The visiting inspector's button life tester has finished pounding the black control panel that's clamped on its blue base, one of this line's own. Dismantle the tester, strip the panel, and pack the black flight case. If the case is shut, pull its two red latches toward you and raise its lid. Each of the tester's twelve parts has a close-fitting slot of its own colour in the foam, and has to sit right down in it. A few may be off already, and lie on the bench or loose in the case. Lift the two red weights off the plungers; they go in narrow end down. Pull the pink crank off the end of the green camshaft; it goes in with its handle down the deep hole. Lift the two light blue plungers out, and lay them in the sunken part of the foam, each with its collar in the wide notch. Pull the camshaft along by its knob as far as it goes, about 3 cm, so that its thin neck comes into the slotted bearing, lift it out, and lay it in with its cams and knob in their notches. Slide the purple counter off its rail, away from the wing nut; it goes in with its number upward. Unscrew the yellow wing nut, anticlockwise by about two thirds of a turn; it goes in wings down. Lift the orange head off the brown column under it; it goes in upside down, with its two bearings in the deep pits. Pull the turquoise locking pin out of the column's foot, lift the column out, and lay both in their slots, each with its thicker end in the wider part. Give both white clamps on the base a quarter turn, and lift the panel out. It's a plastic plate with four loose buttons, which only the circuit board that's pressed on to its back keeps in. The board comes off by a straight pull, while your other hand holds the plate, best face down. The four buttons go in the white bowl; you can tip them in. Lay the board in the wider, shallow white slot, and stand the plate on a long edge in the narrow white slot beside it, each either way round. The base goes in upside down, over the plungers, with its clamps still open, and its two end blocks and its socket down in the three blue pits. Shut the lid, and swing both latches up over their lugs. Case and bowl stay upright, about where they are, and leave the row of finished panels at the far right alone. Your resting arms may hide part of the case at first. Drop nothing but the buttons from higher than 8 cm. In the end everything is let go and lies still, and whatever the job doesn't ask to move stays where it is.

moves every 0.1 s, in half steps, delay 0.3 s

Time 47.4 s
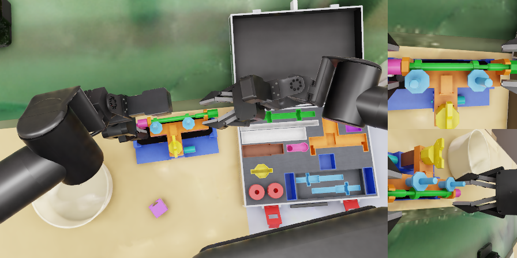C581 R506694293414550489487500599040e619623265 L471695288526596505514501401036e409614224

R498498500500500502479 L500500500500500500483
R498498500500500500479 L500500500500500500483
R500498502500500500479 L500500500500500500483
R506504505500500498490 L490502501500498502490
R511510507500502496490 L482504502500496504490
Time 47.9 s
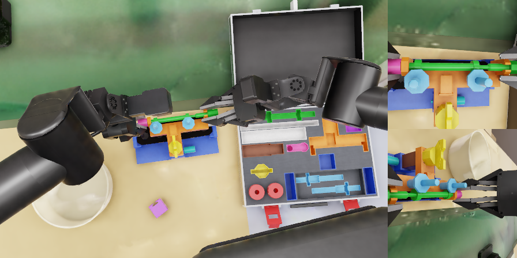C581 R507694293414550488486500599022e619623265 L471695288526596505514502401018e409615224

R515512507 L478504502500496504490
R519516510501502494490 L472506504499494506490
R523518512501504494490 L470506503499494506490
R525520512501504492490 L471506506499494506490
R525520512501504492490 L465506505501494506490
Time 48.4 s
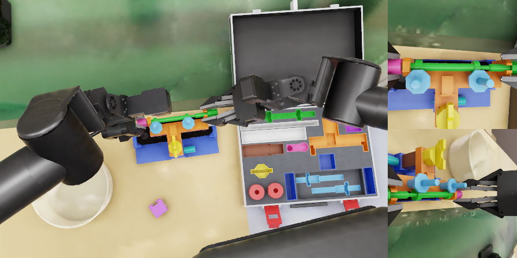C581 R507694293414550488486500599022e619623265 L469695288525597505516501401018e408614224

R523518512501504492490 L462506503501496506490
R523520512501502494490 L454506502502496504490
R523520512501502494490 L452506502
R523520512501504492490 L462506503500496504490
R519514512501504494490 L490500499
